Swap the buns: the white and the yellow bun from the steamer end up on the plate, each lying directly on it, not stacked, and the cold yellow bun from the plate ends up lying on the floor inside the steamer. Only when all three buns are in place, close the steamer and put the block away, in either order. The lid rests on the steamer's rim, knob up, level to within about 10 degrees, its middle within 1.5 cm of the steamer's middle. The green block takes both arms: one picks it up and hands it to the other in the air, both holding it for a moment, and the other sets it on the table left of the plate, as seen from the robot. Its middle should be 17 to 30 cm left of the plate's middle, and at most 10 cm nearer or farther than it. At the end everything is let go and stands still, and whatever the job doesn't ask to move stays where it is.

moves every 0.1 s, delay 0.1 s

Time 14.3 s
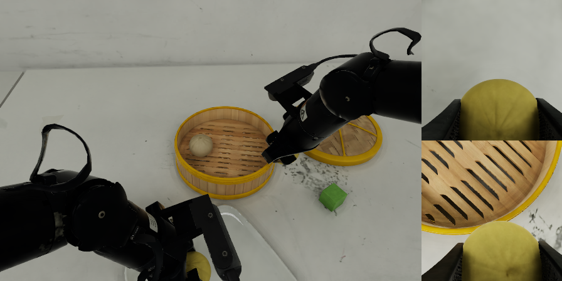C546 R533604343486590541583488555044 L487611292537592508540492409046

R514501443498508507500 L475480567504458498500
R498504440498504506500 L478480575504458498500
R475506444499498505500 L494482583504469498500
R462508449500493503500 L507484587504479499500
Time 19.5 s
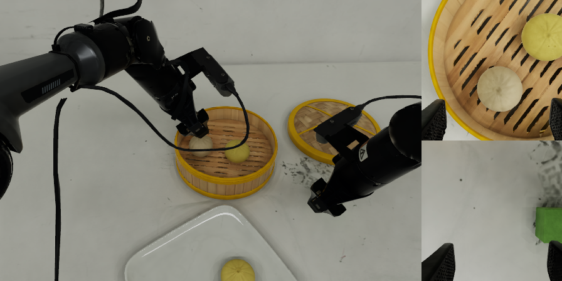C546 R550610326486595528582495557061 L486602359532590528552508415069

R530499523496502498500 L498504497
R516498511 L498503498
R507498504 L499502499
R503498501
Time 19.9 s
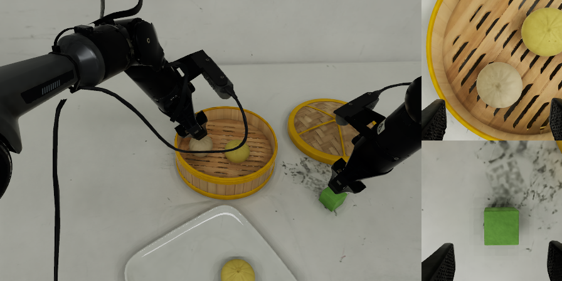C546 R559611334489596525583495556061 L485602358531591528552508415069

R501498501
R501498501
R501498501
R501498501
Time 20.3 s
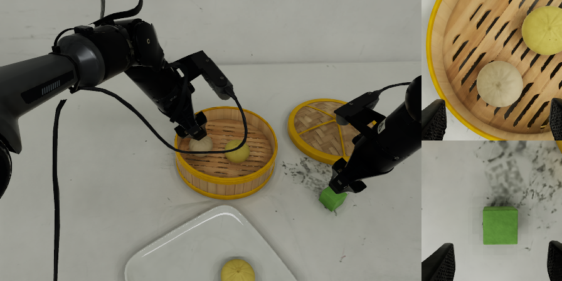C546 R559611334489596524583495556061 L485603358531591528552509415069

hold
hold
hold
hold
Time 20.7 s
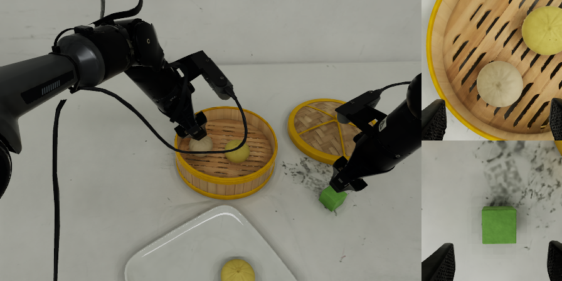C546 R559610334488596524583496556061 L485602358531591528552509415069

L502511503
L504523507
L507539510
L510553511
L510549508
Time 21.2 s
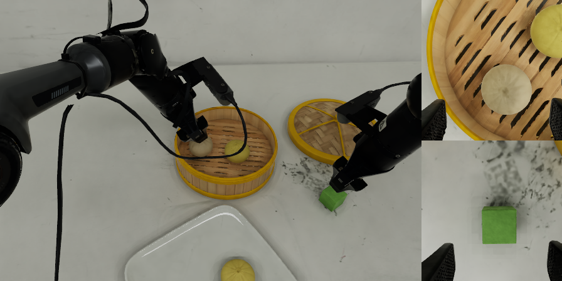C546 R559610334488596524583496556061 L486609361530591530552511415069

L510538505
L508526503
L507520502
L506515501
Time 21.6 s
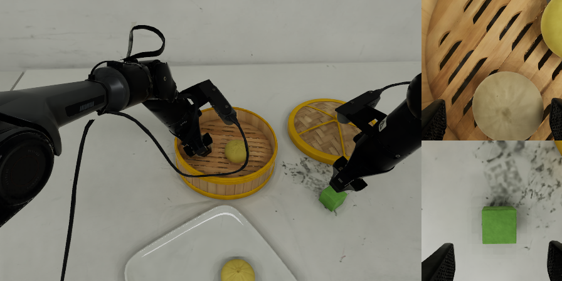C546 R559610334488596524583496556061 L487620363530591529552510415069

L505511499
L504508498
L504506498
L504506498
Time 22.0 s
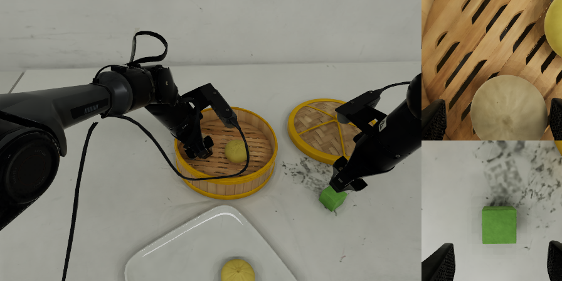C546 R559610334488596524583496556061 L488622364530591529552511415069

L503506498
L503505498
L502503499
hold
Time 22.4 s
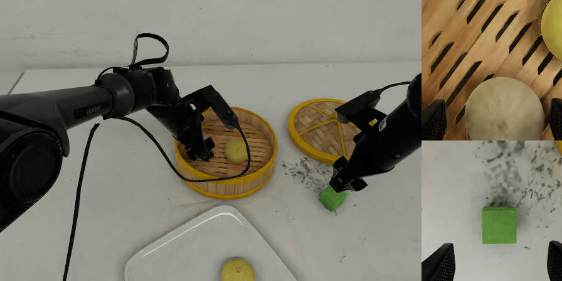C546 R559610334488596524583496556061 L489623363530591528552509415069

hold
hold
hold
L500499500500500500472
L500499500500500500472
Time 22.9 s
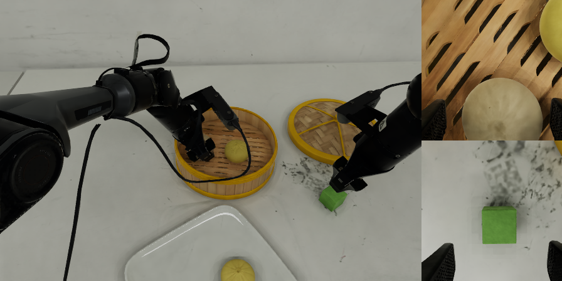C546 R559610334488596524583496556061 L489623363531591528552509415064

L500499500500500500483
hold
hold
hold
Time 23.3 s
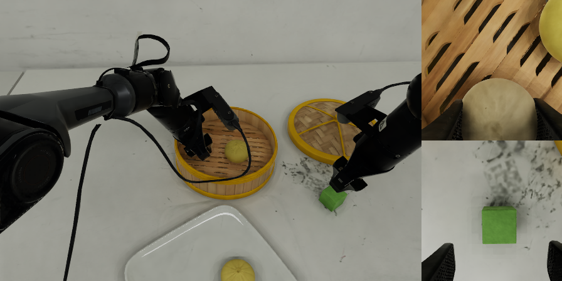C546 R559610334488596524583496556061 L489623363531591528552509415043

L499485500500500500495
L499471500500500500506
L498452487500501500500
L497436475500501500500
L495448452499503499500
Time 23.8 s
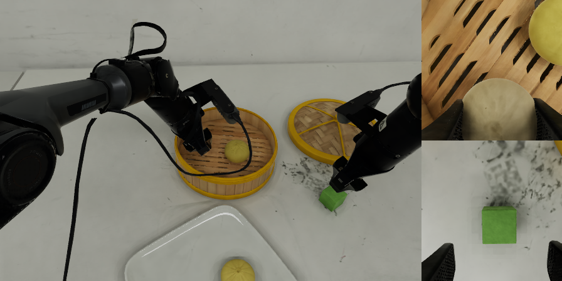C546 R559610334488596524583496556061 L489616361531591526551507414043

L494470432496505499500
L493493419495506499500
L495502417495507499500
L496505420496506498500
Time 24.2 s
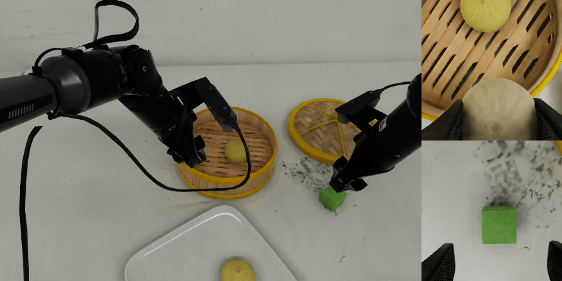C546 R559610334488596524583496556061 L487606339533592521547503412043

L497507422497506497500
L497512423497506497500
L497516424498506497500
L497528435498505497500
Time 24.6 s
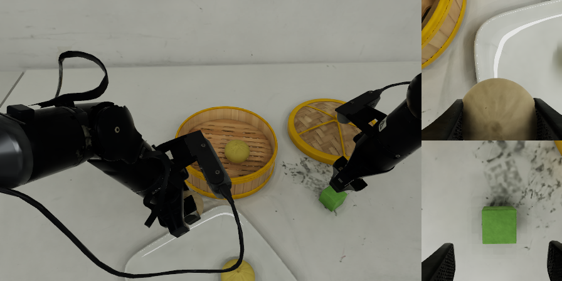C546 R559610334488596524583496556061 L485609312536592513540497408043

L497540445498504497500
L498540468
L500535486
L501526498
